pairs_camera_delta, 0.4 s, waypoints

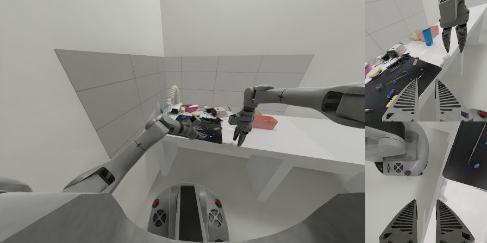R 379 140 733, -1 87 50, -3 -50 86, 52. L 142 80 730, 67 19 71, 43 68 -59, 45. Base. Camera 561, -1 -87 -50

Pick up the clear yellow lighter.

R: rotation rx=+0.0 ry=+0.2 rz=+0.0 grip=-1 | L: position x=+0 y=+0 z=+0 rotation rx=-0.1 ry=+0.1 rz=+0.0 grip=-1 | base forward=+18 left=-10 turn_left=+1.7
